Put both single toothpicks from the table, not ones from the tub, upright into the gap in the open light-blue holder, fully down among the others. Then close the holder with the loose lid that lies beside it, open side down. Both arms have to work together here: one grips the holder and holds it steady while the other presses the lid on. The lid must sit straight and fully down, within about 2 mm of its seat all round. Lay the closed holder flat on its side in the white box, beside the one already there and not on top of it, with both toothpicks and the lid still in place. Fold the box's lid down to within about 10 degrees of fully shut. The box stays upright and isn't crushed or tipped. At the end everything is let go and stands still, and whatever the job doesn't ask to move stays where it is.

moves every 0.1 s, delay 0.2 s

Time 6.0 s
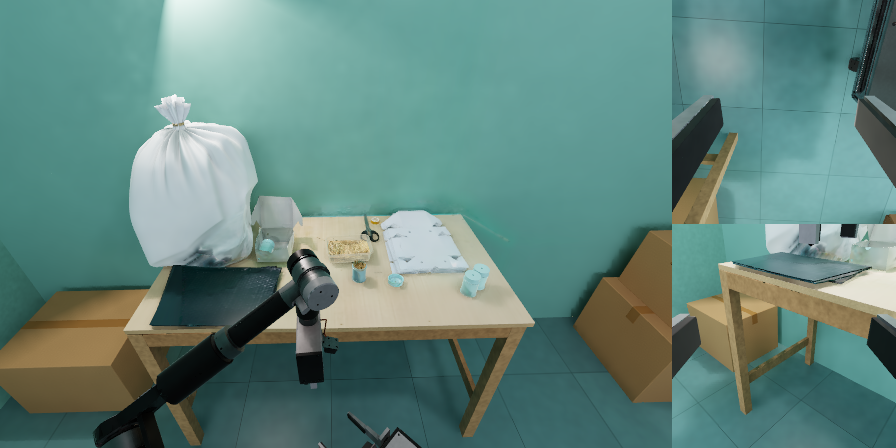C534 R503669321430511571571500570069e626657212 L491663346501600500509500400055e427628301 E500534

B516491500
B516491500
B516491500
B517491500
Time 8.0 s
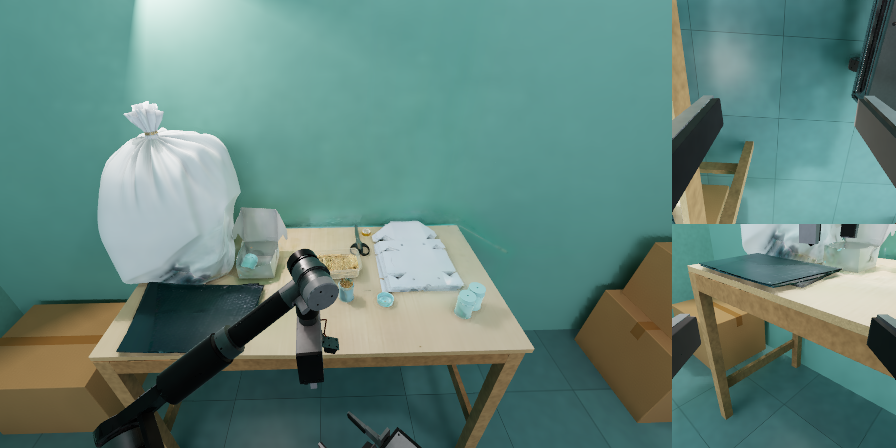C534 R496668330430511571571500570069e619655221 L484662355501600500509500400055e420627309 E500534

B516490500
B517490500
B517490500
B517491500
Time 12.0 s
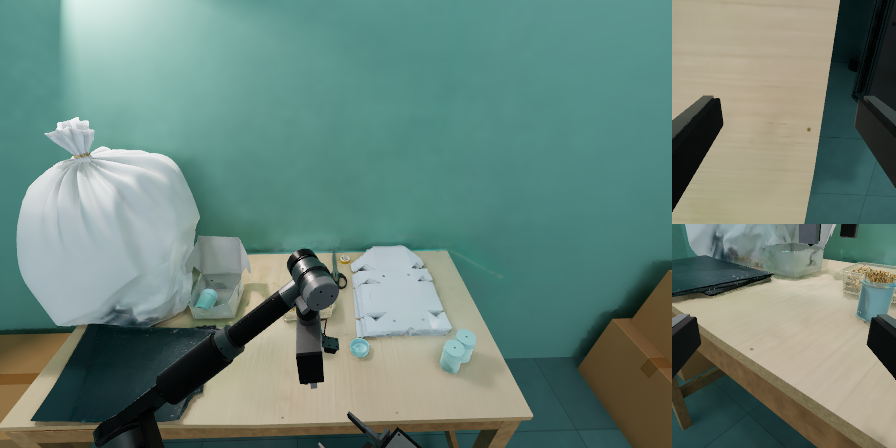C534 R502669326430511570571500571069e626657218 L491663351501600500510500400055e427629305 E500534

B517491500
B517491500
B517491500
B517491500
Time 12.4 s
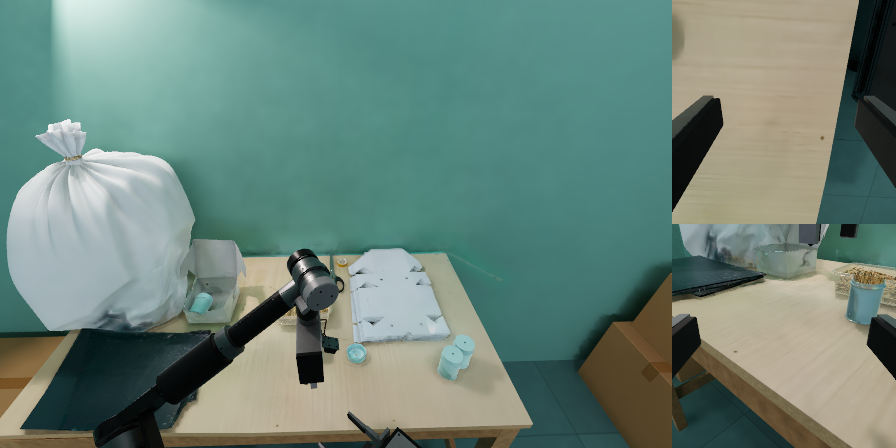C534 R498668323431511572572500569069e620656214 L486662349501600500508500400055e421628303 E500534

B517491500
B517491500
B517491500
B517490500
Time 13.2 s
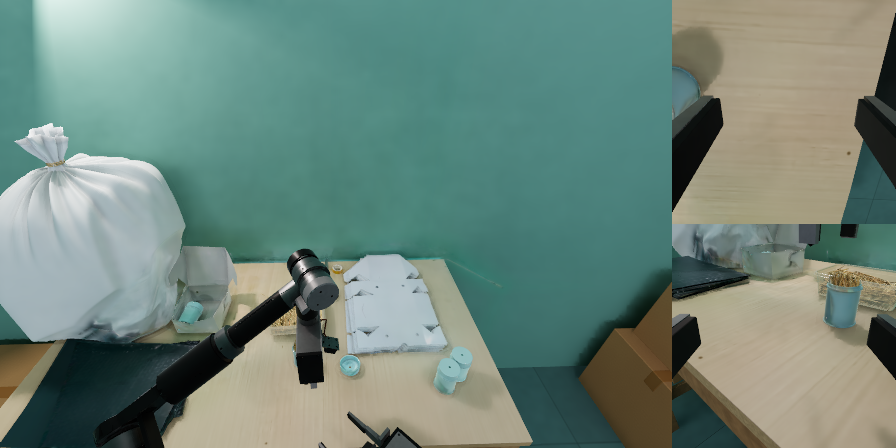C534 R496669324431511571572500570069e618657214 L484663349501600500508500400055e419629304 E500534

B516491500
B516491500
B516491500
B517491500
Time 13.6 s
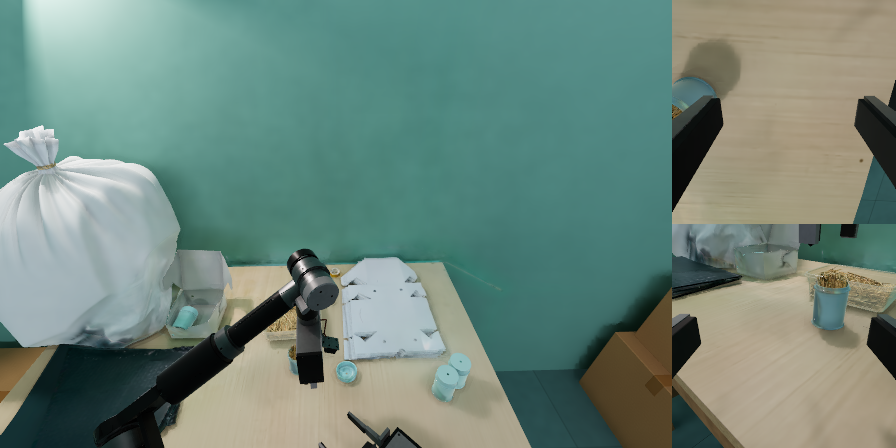C534 R498667325430511571571500570069e621655216 L487661350501600500509500400055e422627305 E500534

B517491500
B517491500
B517491500
B517491500
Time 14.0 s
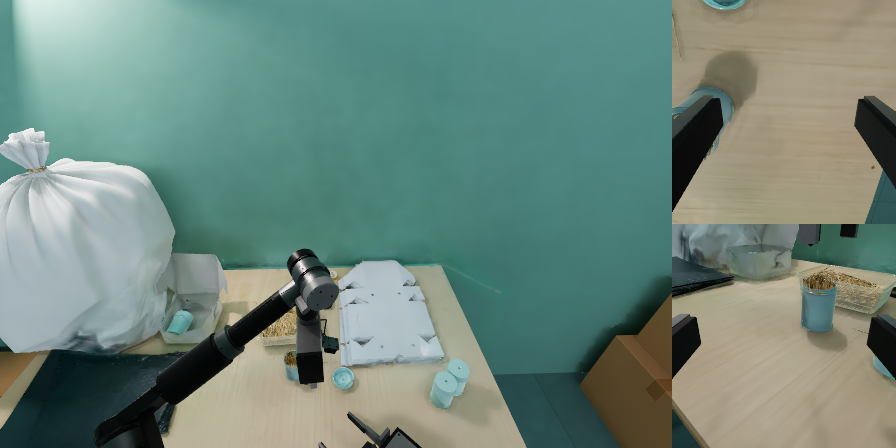C534 R498666324430511571571500570069e621654215 L487660349501600500509500400055e422626303 E500534

B517490500
B517490500
B517490500
B517491500
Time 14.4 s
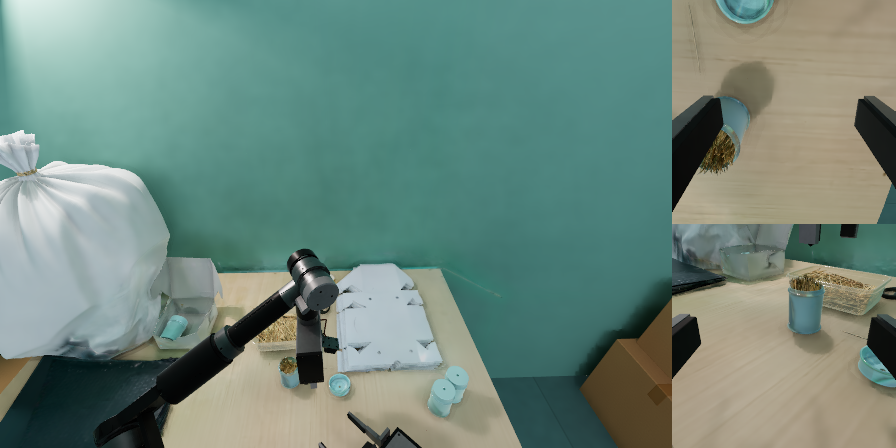C534 R500667322430511571571500570069e623655214 L488661347501600500509500400055e424627302 E500534

B517491500
B517491500
B517491500
B517491500
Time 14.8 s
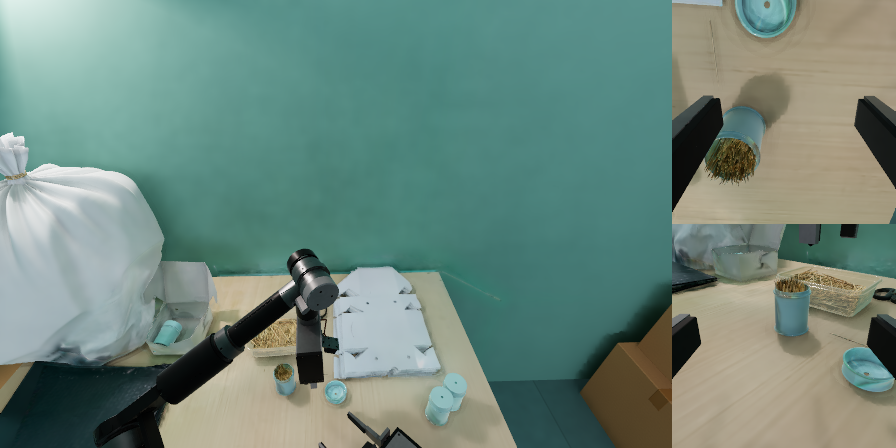C533 R499667323431511571572500570069e621655214 L487661348501600500508500400055e423626303 E500534

B516491500
B516491500
B516491500
B517491500
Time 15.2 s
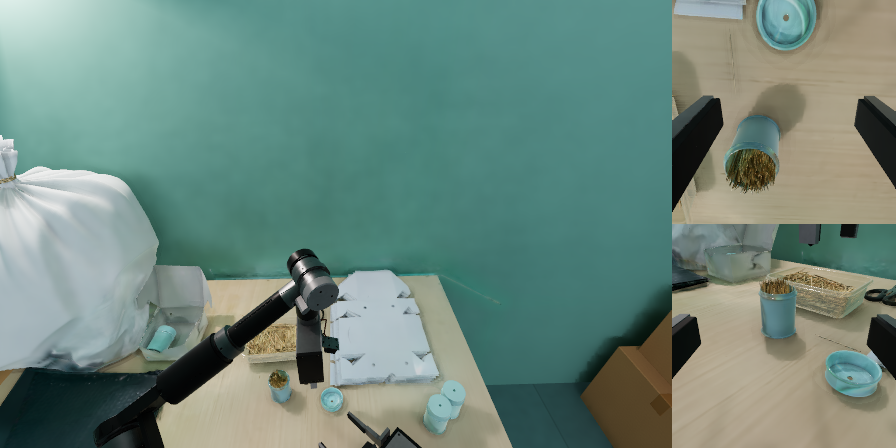C534 R497669322430511571571500570069e621657214 L486663347501600500509500400055e421629301 E500534

B517490500
B517490499
B517490500
B517491500
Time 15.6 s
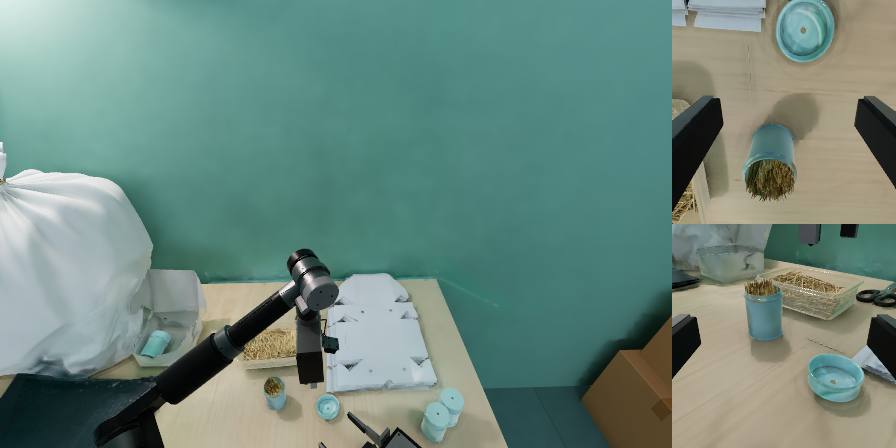C534 R496669323431511571572500570069e619657214 L485663348501600500508500400055e420629303 E500534

B513493500
B508496500
hold
hold
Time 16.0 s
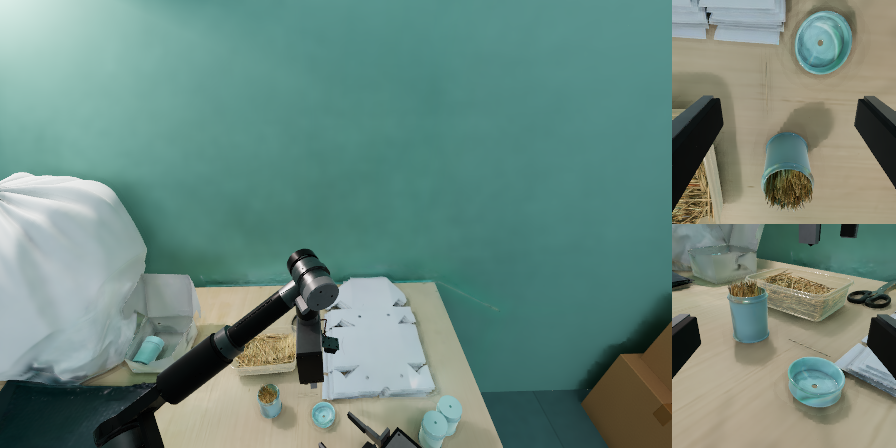C533 R500666325430511571571500570069e623654217 L488660350501600500509500400055e424626304 E500534

hold
hold
L498517504500500500465
L495534508500500501465
L492540508499500501491
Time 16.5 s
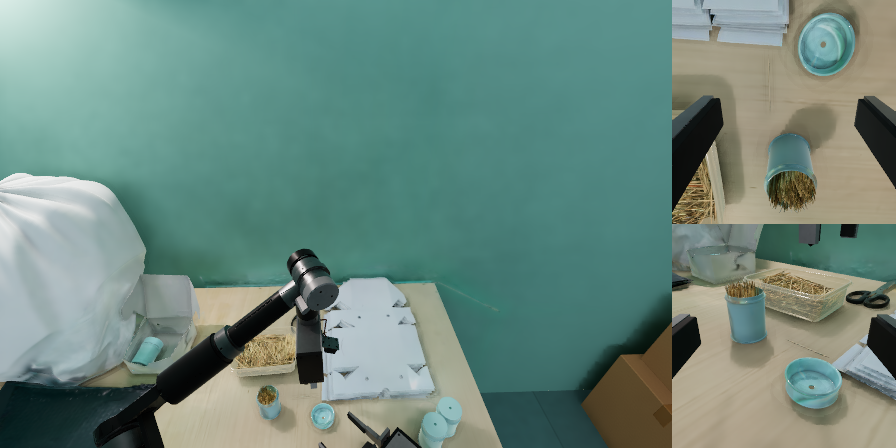C533 R499666325430511571571500570069e623654217 L488661351501600500509500400042e423626304 E500534

L494540508
L496522504e491501501
L498504500e494497503
L498499501
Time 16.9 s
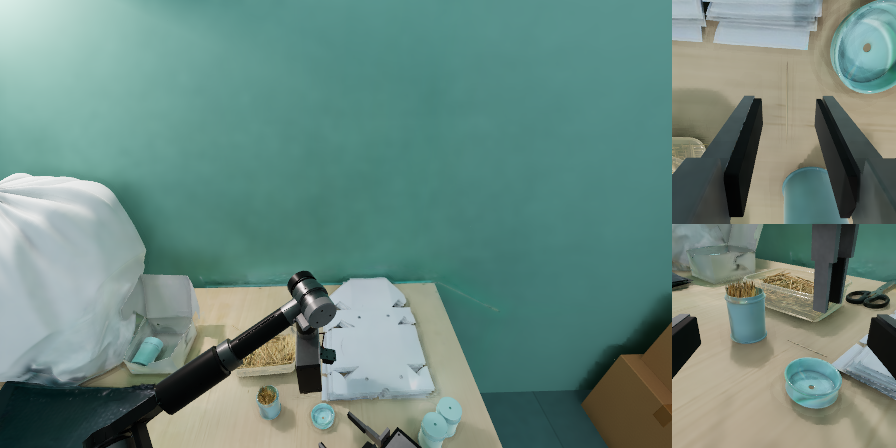C533 R499666325430511571571500570069e623654217 L486677354501600499509499400021e420629302 E500534

hold
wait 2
L501512500
L503525500501499500500
L502529499
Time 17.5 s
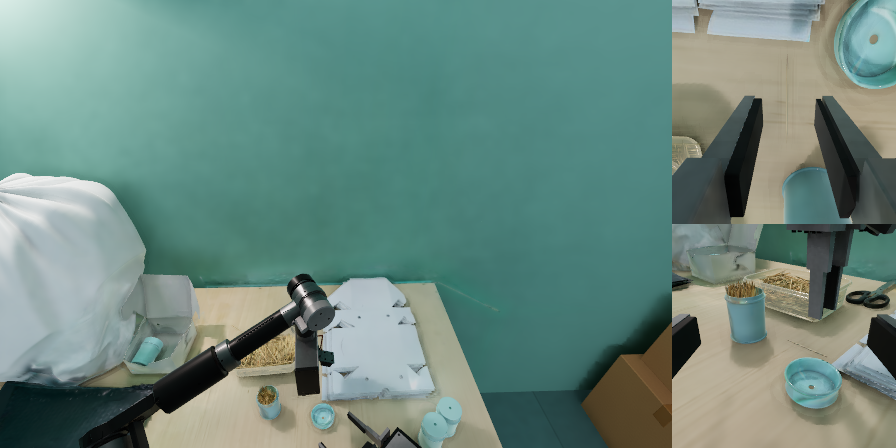C533 R499666325430511571571500570069e623654217 L486678355501600499509499400021e418629302 E500534

L501528499
L500520499
L500512499
L500505500
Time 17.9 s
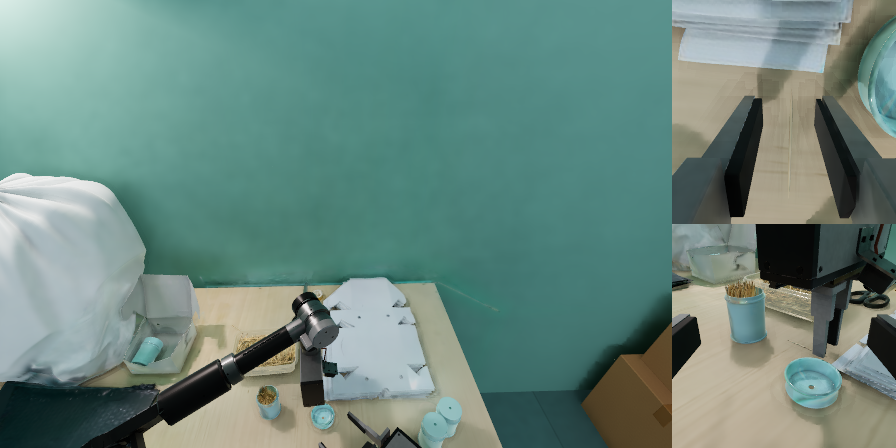C533 R499666325430511571571500570069e623654217 L487689355501600500510500401021e418631300 E500534

hold
L500500500500500500479
L500500500500500500479
hold
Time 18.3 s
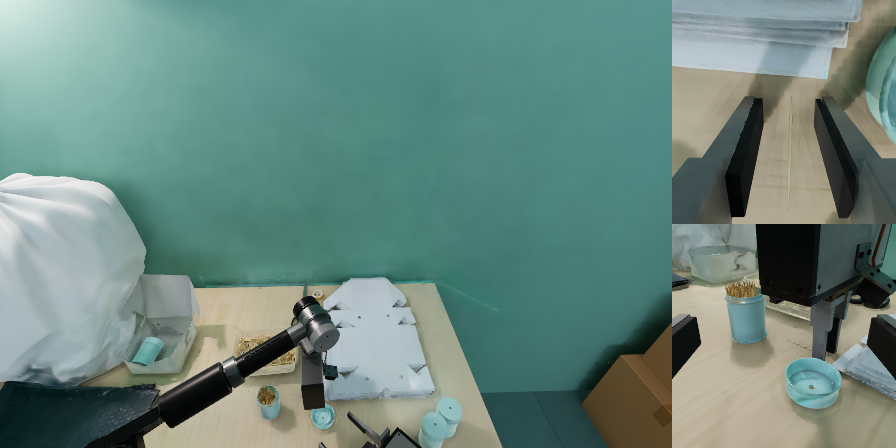C533 R499666325430511571571500570069e623654217 L487691355501600501510501401011e418632300 E500534

hold
hold
L496490499
L494480500
L497468501
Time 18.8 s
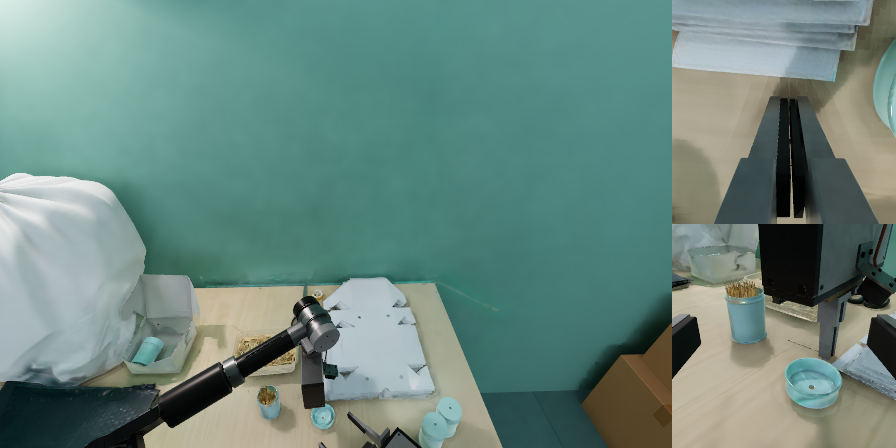C533 R499666325430511571571500570069e623654217 L487691355501600501510501401001e418631300 E500534

L500457501
L501474502
L501493502
hold
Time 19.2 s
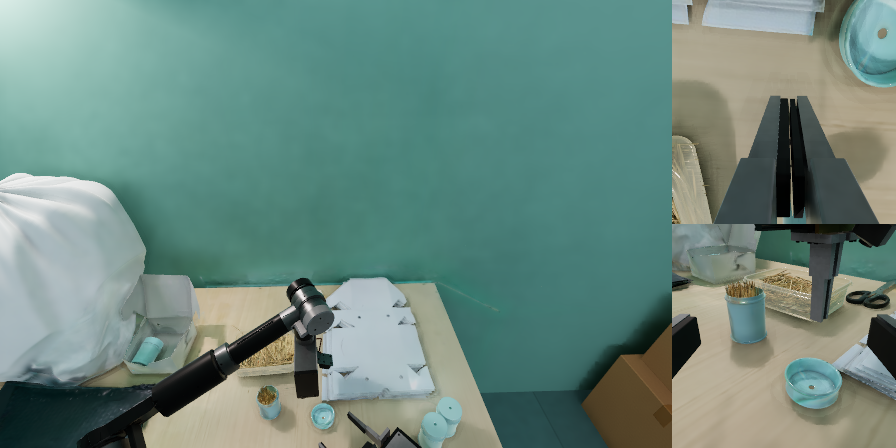C533 R499666325430511571571500570069e623654217 L485678355500600500510500401001e417630302 E500534

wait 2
L499486500504502488500
L497472500508505476500
L490474499508501473500
L487479497506497472500
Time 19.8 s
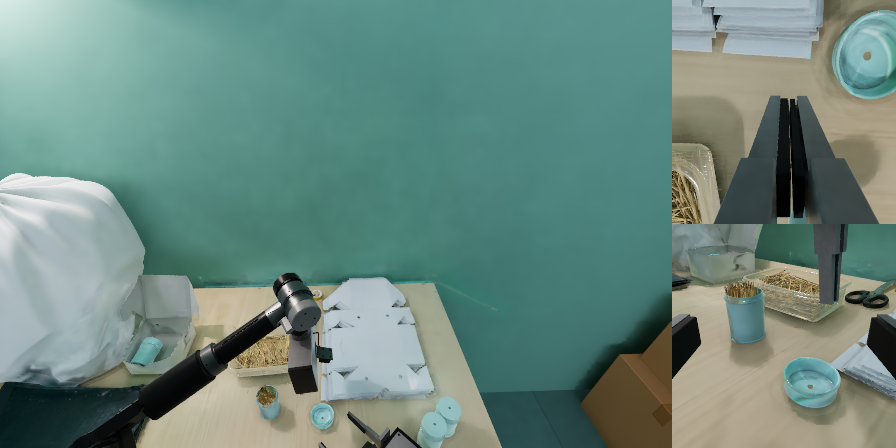C533 R499666325430511571571500570069e623654217 L486673355514599505507504400001e412632299 E500534

L483483496504494472500
L482484496503492472500
L480487496503491472500
L479490496503491473500
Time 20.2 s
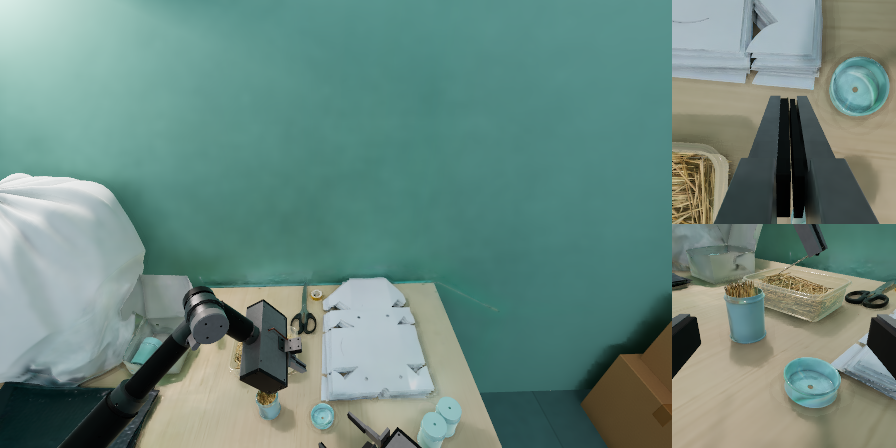C533 R499666325430511571571500570069e623654217 L481662354554583516515509402001e394644281 E500534

L479495496505490474500
L479497496507488474500
L479500494507488474500
L478502494507488475500
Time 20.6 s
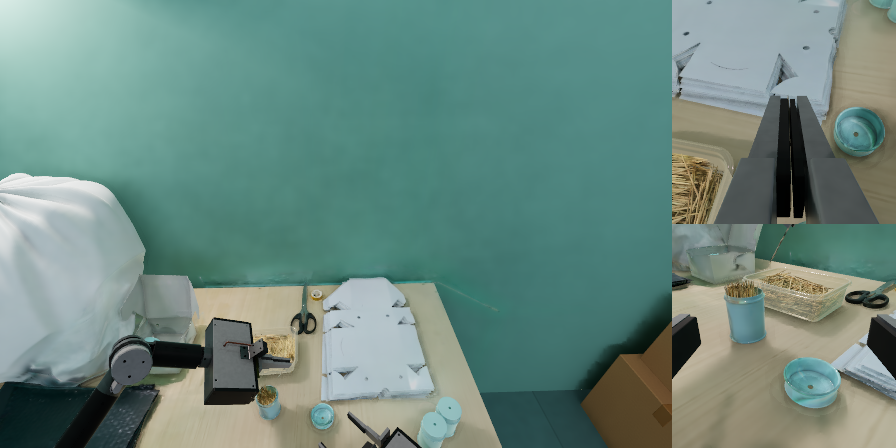C533 R499666325430511571571500570069e623654217 L474657354580551531532507406001e386653253 E500534

L478503495507488475500
L478502495507488474500e513498452
L487503497503493486500e508498476
L497504498499498498500
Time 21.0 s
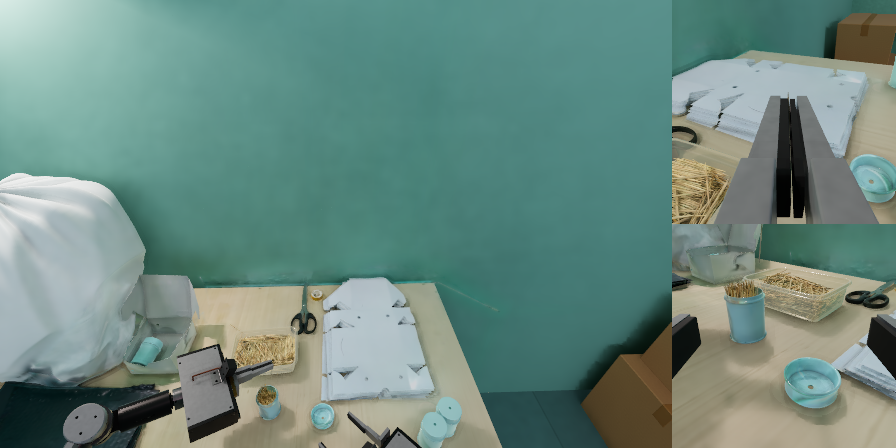C533 R499666325430511571571500570069e623654217 L465655352586510550550503414000e388656227 E500534

hold
hold
hold
hold
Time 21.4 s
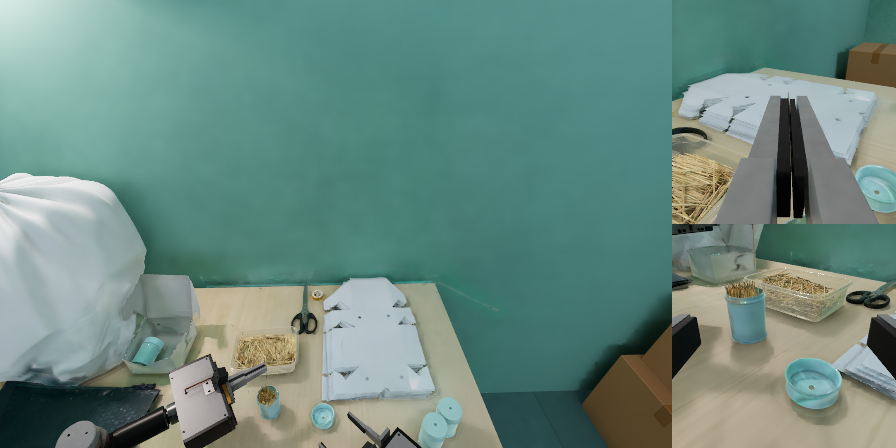C533 R499666325430511571571500570069e623654217 L462656351584504554554500416000e390655222 E500534

L500509501
L501518502
L501520502
L500519501
L500520500
L500520500
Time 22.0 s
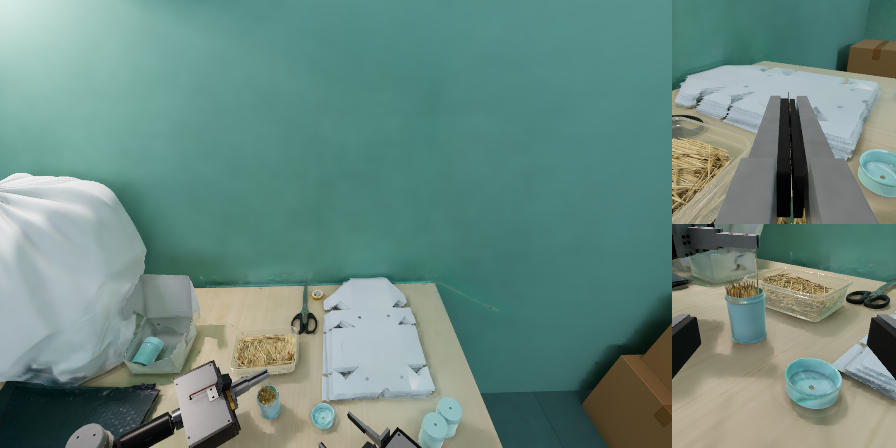C533 R499666325430511571571500570069e623654217 L463663352584504554554500416000e391656222 E500534

L500510500500500500514
L499501500500500500514
L500500500
hold
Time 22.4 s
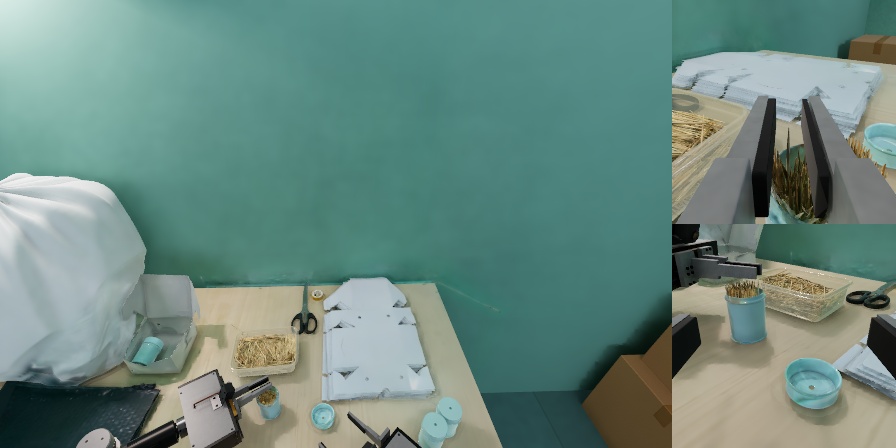C533 R499666325430511571571500570069e623654217 L463670352584505554554500416012e392656223 E500534

hold
hold
hold
hold
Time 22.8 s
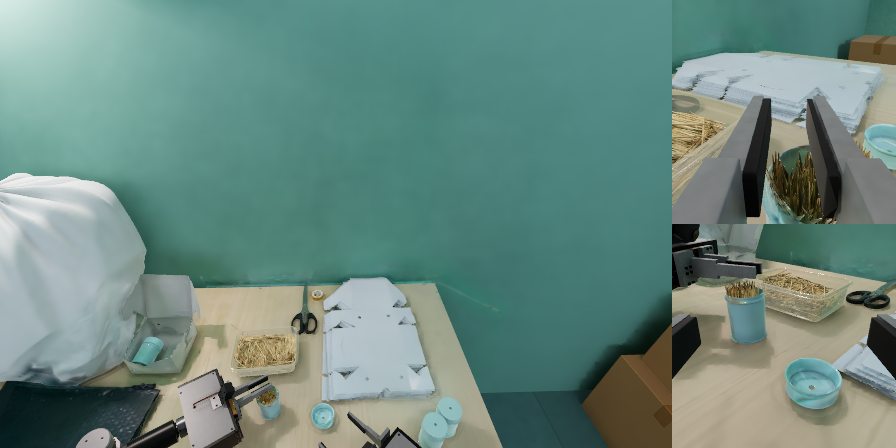C533 R499666325430511571571500570069e623654217 L463670352584504554554500416014e392656223 E500534

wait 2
L497485504503504506506
L495471508506507512506
L492480515505514519500
L489494519501520526500
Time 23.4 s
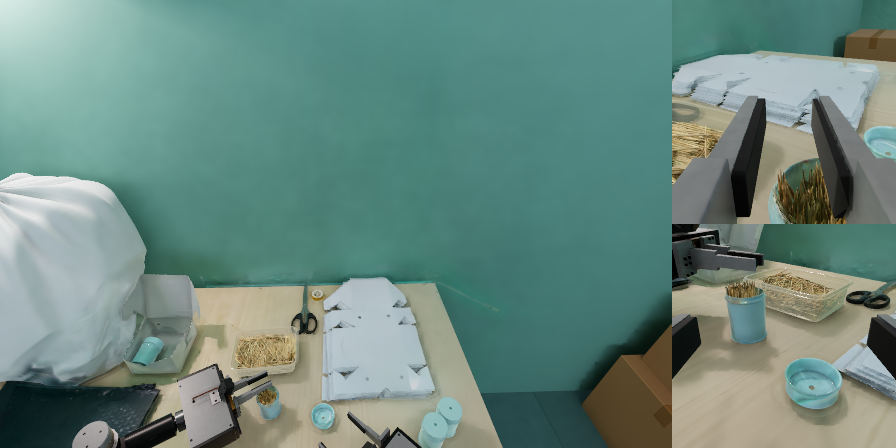C533 R499666325430511571571500570069e623654217 L462666353586508551551505414019e388655228 E500534

L485496524501521528500
L486497524502522527500
L485497526502521527500
L485496526502521527500
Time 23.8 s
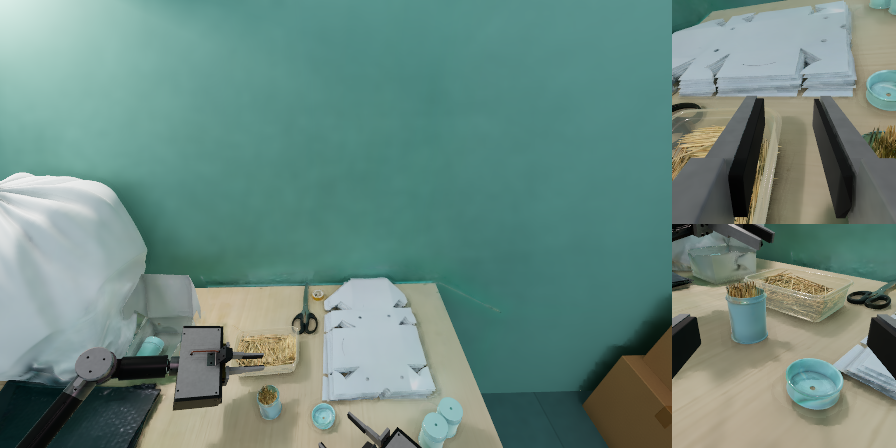C533 R499666325430511571571500570069e623654217 L458663360588540525517521404020e369647256 E500534

L485495527502520528500
L485495529502519528500
L482496534504516529500
L479497540506513531500
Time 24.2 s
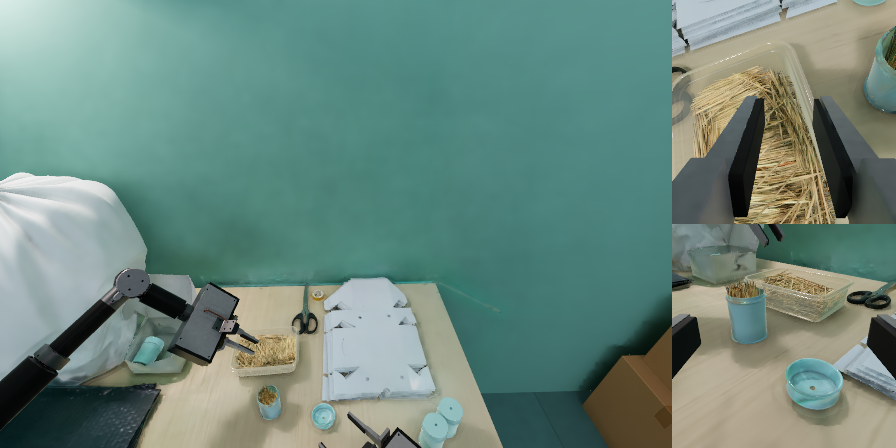C533 R499666325430511571571500570069e623654217 L451664370567574500477520405020e365628291 E500534

L478498541506512532500
L479498540506512532500
L481506537505510525500
L483512534504508519500
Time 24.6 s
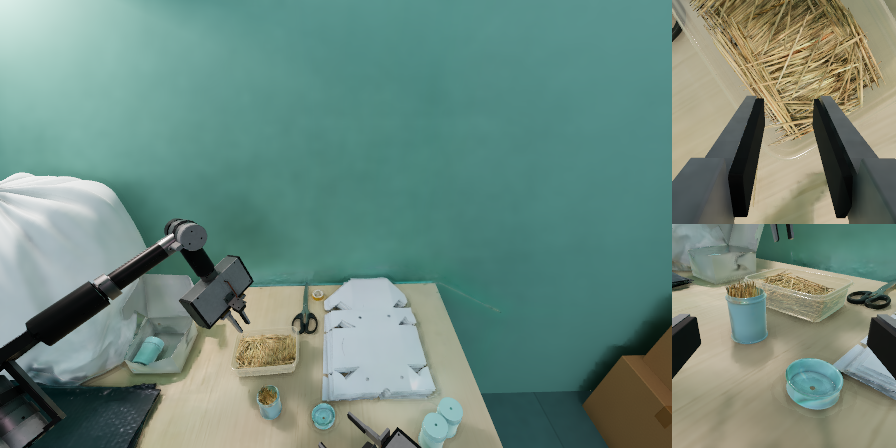C533 R499666325430511571571500570069e623654217 L440665386524597496451509413020e375608314 E500534

L485526529502504510500
L487536526e526501504
L491522513e516503501
L500505501
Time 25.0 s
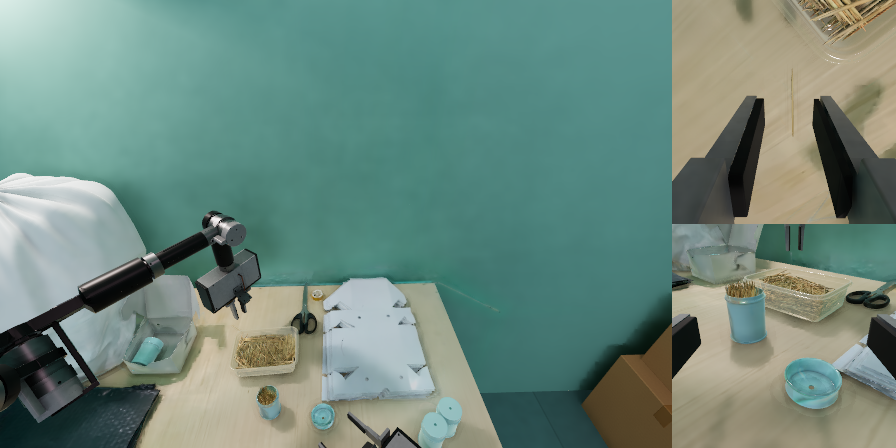C533 R499666325430511571571500570069e623654217 L433674401501600500441501419020e388599323 E500534

hold
hold
hold
L501511498
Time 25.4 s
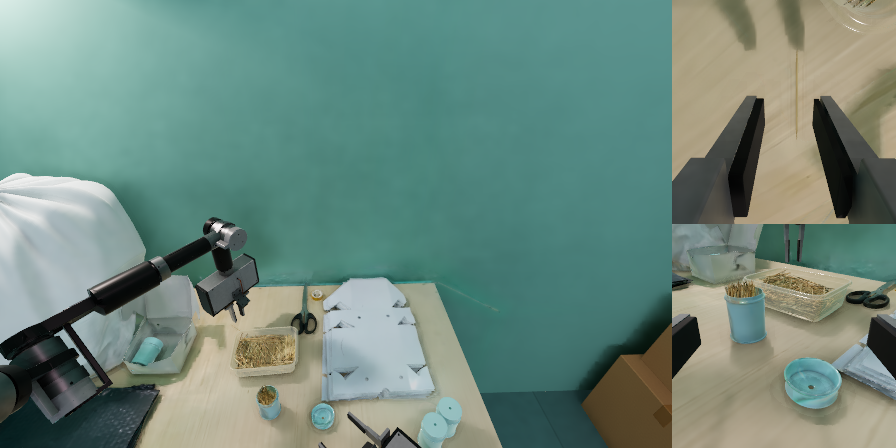C533 R499666325430511571571500570069e623654217 L431678402500600500442500419020e391600323 E500534

L500524496500499500500
L500528495500498500500
L500528495
L500520496
L500512498
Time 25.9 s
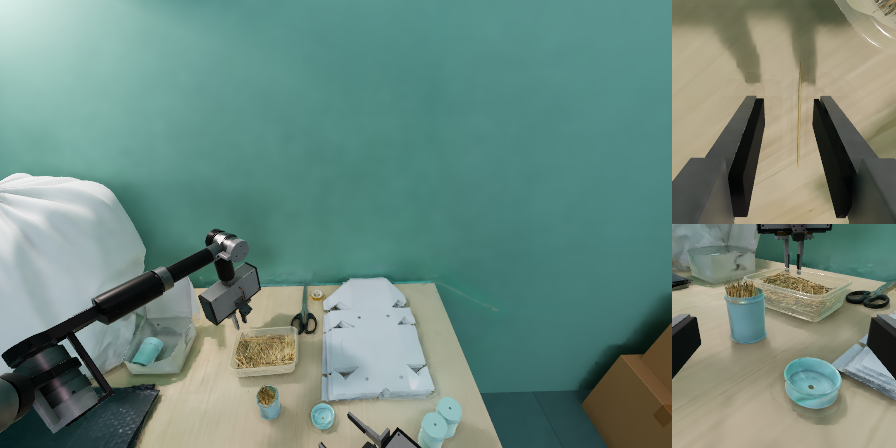C533 R499666325430511571571500570069e623654217 L432687402501600501443501418020e392603321 E500534

L500505499
hold
L500500500500499501480e505502499
L500500500500499501480e505502499
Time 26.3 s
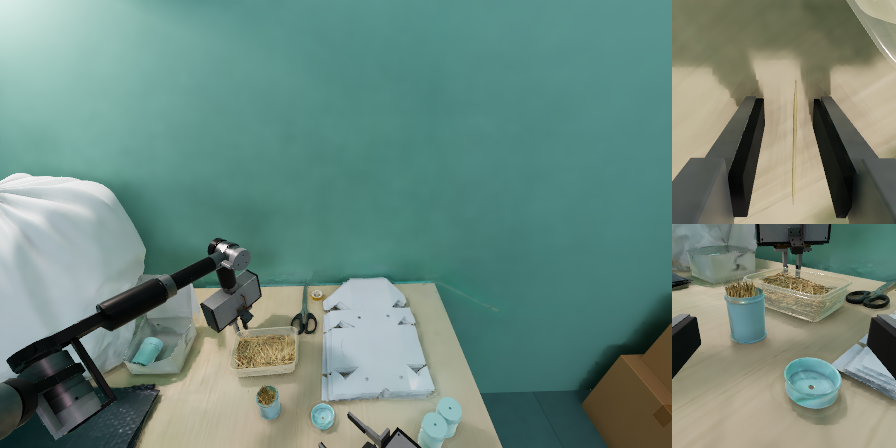C533 R499666325430511571571500570069e623654217 L432691401501600500443501418020e393605321 E500534

hold
hold
hold
L500488500
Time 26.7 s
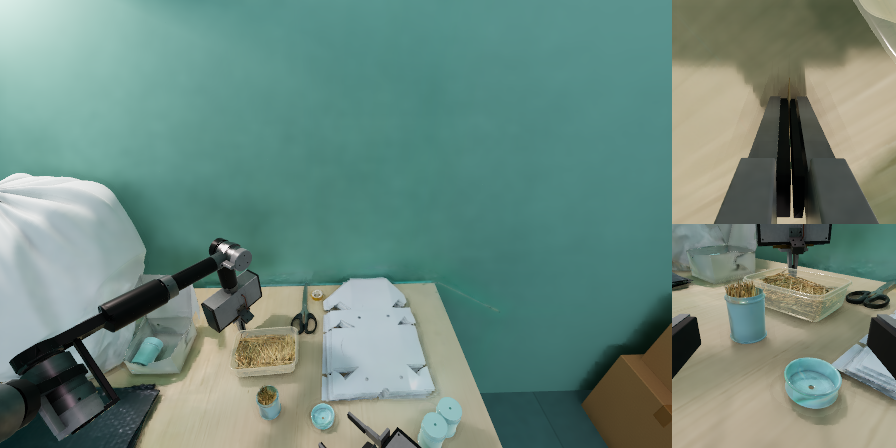C533 R499666325430511571571500570069e623654217 L432691401500600501444501417001e394605321 E500534

L500477500
L500468501
L500460502
L500476502
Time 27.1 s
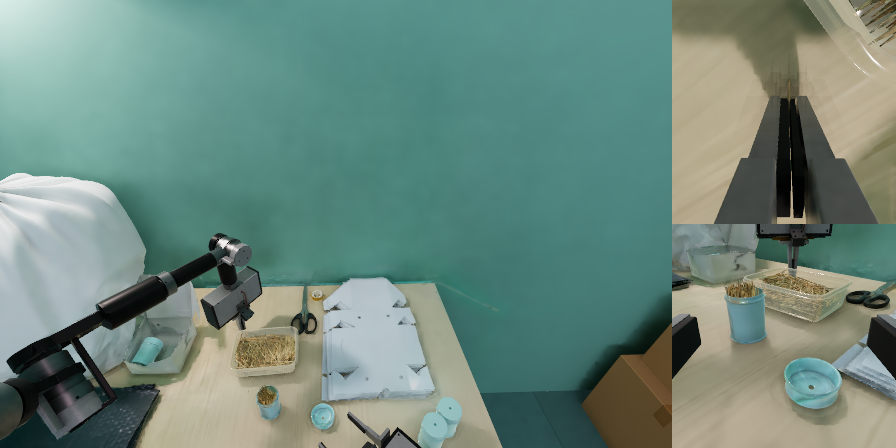C533 R499666325430511571571500570069e623654217 L432685400500600500443500418000e393604321 E500534

L499494502
hold
hold
hold
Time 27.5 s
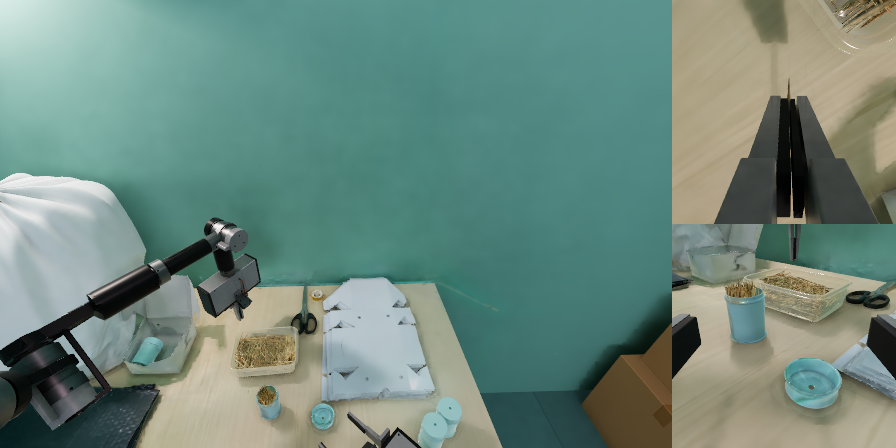C533 R499666325430511571571500570069e623654217 L433677401501600501443501418000e389602321 E500534

L504485496503498487500
L508471491507496474500
L507474484505491473500
L509481478501487474500
L512485474498485474500
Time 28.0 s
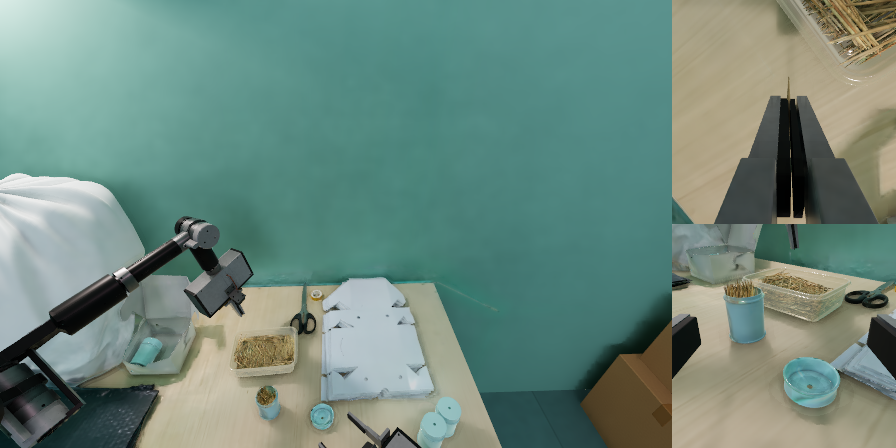C533 R499666325430511571571500570069e623654217 L435669398525597507450519415000e378609314 E500534

L515486471497484475500
L516488470496484475500
L516488469496484475500
L517492467496484475500
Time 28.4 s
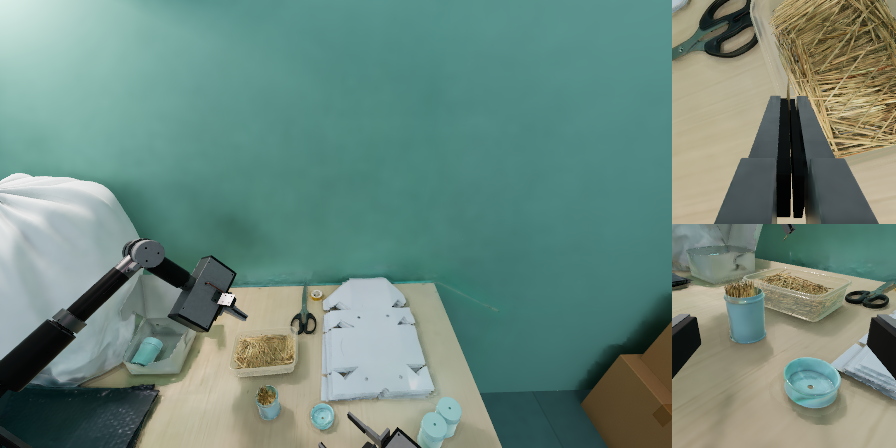C533 R499666325430511571571500570069e623654217 L443661387559580515481531407000e367625296 E500534

L518495466497485474500
L517499464497486474500
L520501462496486473500
L520503462496486473500e540532421
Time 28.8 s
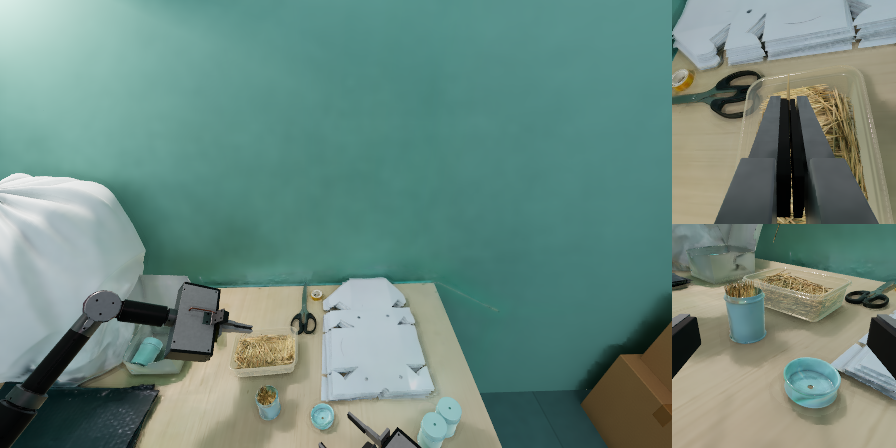C533 R499666325430511571571500570069e623654217 L450656373580552529516528405000e368642269 E500534

L520502462497486473500e548525420
L520502463496486473500
L520502463496486474500
L512502479497492485500
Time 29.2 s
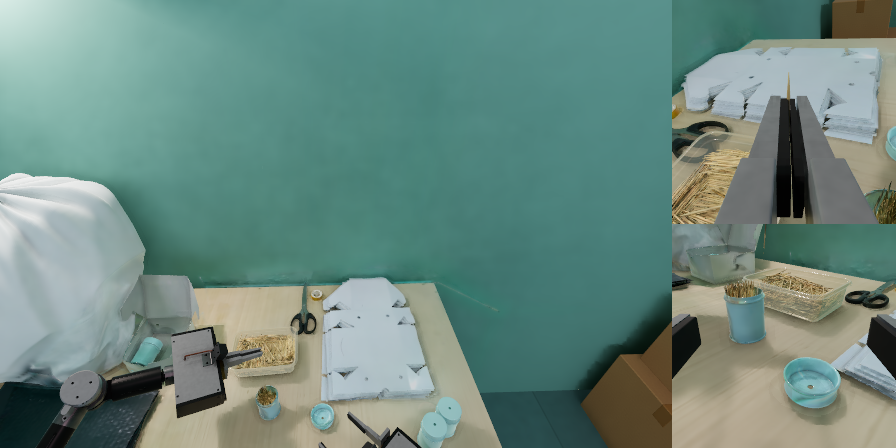C533 R499666325430511571571500570069e623654217 L460655358587518545544511411000e384655238 E500534

L503503494498498497500
hold
hold
hold
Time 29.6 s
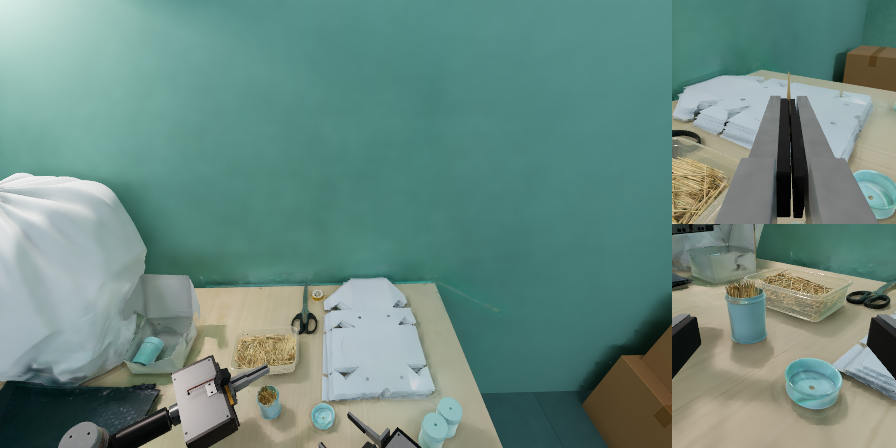C533 R499666325430511571571500570069e623654217 L464656351584503554554499416000e396656221 E500534

hold
L500509500
L500519500
L500522500
L500520500
L500520500
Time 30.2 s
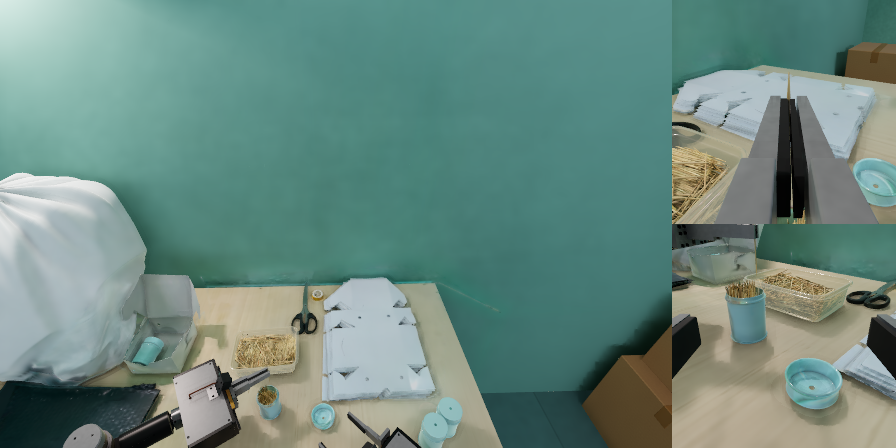C533 R499666325430511571571500570069e623654217 L464661351584504554554500416000e396656221 E500534

L500520501
L500511501500500500514
L499502500500500500514
hold
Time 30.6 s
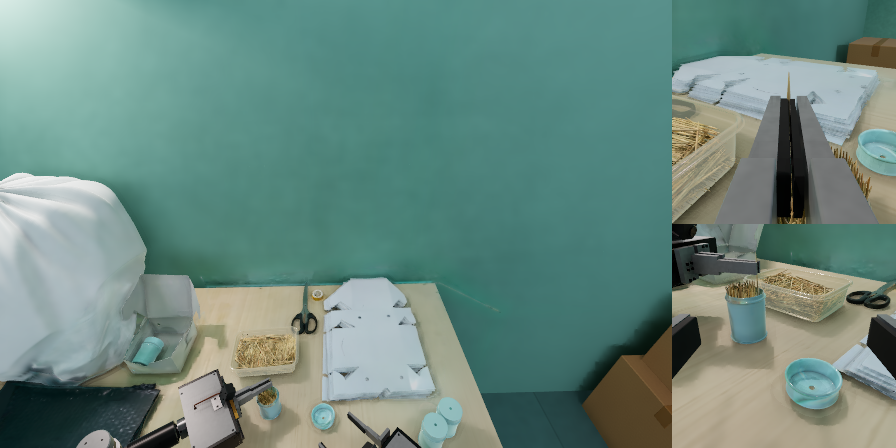C533 R499666325430511571571500570069e623654217 L464670351584504554554500416005e398656222 E500534

hold
hold
hold
hold
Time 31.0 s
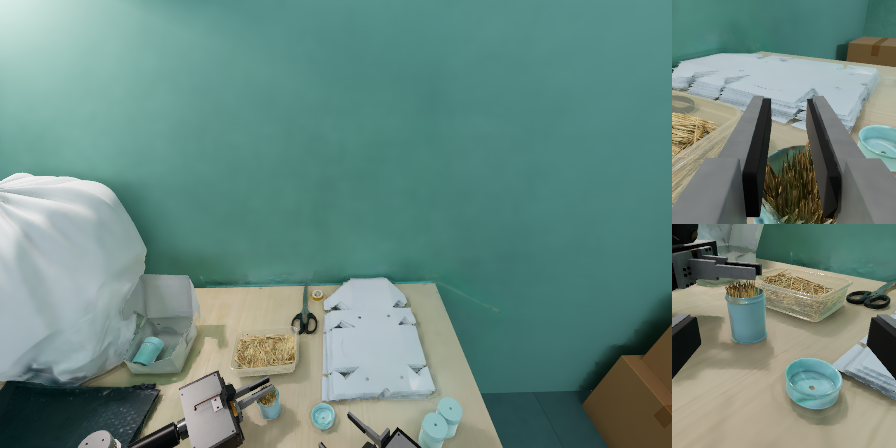C533 R499666325430511571571500570069e622654217 L464670351584504554554499416014e398656222 E500534

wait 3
R500511506497500498500 L499498497500500500540
R500522513494501495500 L498497495500500500540
R500524515494501494500 L498508495497500504531
R500523514494500494500 L498518497495500508518
R500523515494500494500 L500523498494501509500
